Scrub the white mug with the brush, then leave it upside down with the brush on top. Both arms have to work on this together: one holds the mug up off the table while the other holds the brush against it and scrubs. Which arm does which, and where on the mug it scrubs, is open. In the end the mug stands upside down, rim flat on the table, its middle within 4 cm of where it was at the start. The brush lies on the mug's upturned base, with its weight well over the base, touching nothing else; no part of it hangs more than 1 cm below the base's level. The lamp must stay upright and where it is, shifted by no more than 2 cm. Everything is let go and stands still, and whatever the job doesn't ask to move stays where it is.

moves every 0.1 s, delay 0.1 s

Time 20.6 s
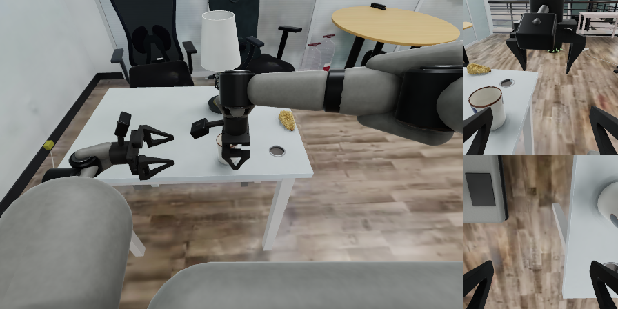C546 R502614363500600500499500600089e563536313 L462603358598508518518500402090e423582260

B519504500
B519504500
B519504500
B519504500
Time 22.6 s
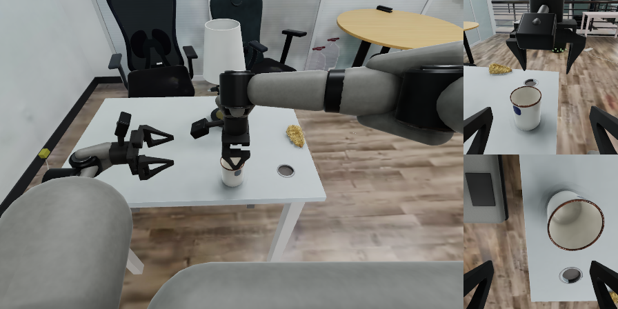C546 R500614362500600500499500600089e561536311 L461603357598508518518500402090e420582259

B519504500
B519504500
B519504500
B519504500
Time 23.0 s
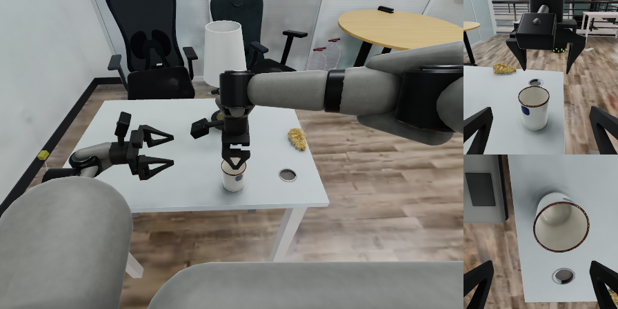C546 R505616364500600500500500600089e565538314 L465605360598508517517500401090e424584262

B519504500
B519504500
B515504500
B510503500
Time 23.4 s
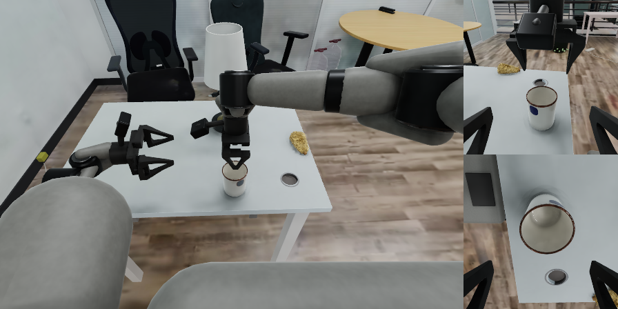C546 R502615359500600500499500600089e563536308 L462604354598508518518500402090e422583256

B505502500
hold
hold
hold
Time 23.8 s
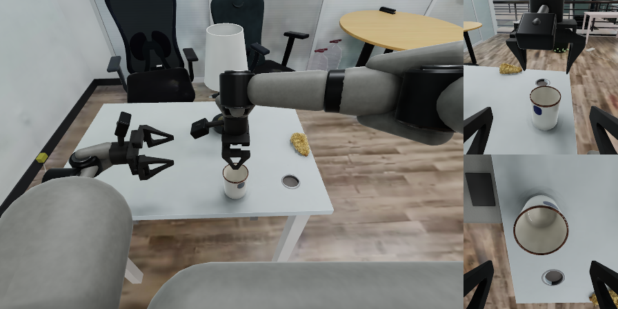C546 R498617354500600500501500600089e558539303 L459605350598508517517500401090e417585252

R500507500
R500515500
R500528499
R500538497
R500540496
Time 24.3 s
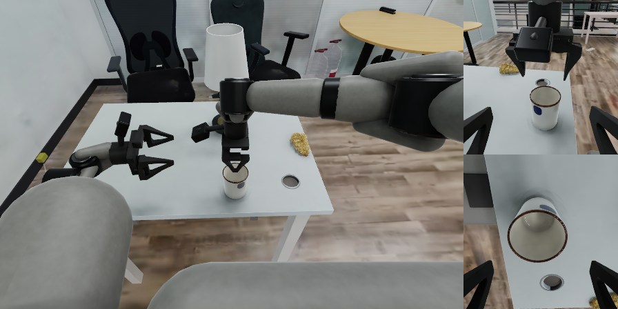C546 R498623355500600501501499600089e557542303 L459605350598508517517500401090e417585252

R499533497
R499520498
R499517499
R499516500
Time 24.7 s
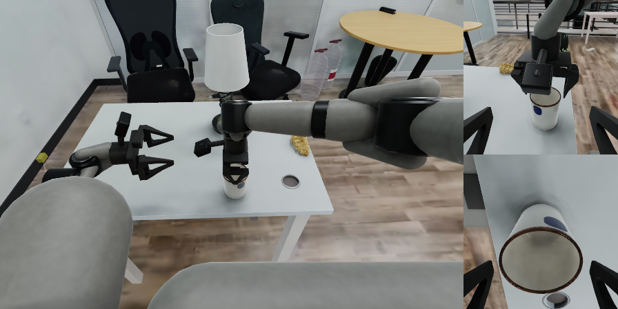C546 R498634354500600500501500600089e556549303 L459605350598508517517500401090e417585252

R500517499
R500514498
R500510499
R500509499
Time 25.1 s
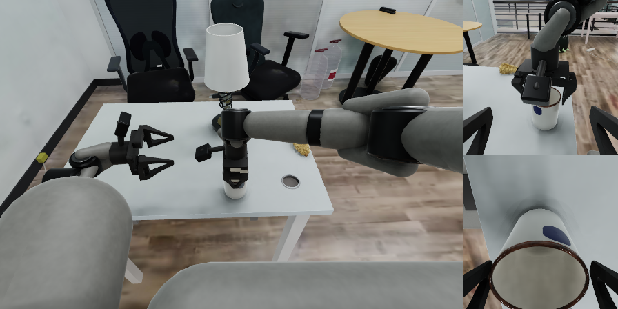C546 R498639354500600500501500600089e554552302 L459605350598508517517500401090e417585252

R500509499
R500509499
R500509499
R500508499
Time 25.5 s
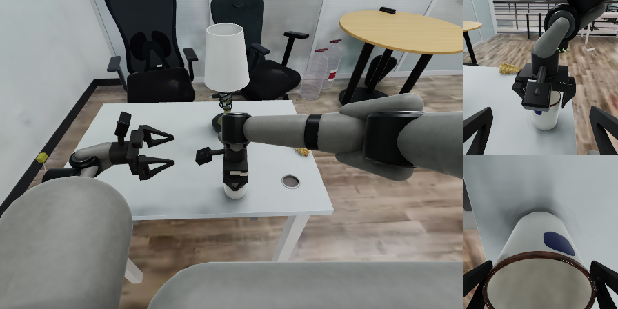C546 R498642354500600500501500600089e554554302 L459605350598508517517500401090e417585252

R499505499
R500503499
hold
hold
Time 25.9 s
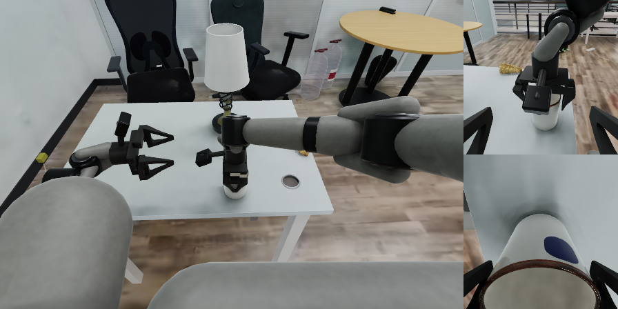C546 R498643354500600500501500600089e553555302 L459605350598508517517500401090e417585252

hold
R500501500501500500460
R500501500501500499460
R500500500500500499460
R501500499500500500460
